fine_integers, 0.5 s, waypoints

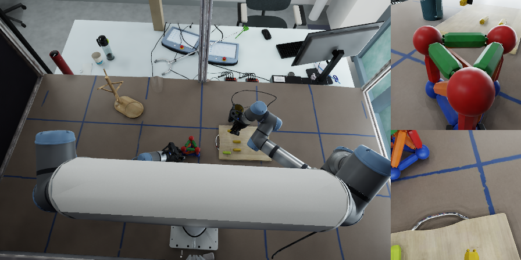R 539 -207 90, -2 34 -94, 98 -17 -8, 17. L 399 91 21, 39 -67 -64, -86 -50 0, 34. Camera -144 5 1489, 44 1 -90, 4 -100 1
53946,-20657,9028,-21948,-18152,-3012,1651,39861,9127,2054,21768,-12535,10261,3413

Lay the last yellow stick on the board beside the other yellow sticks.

55016,-24865,4053,-19718,-19914,-4464,0,39765,9184,1875,21818,-12564,10222,30
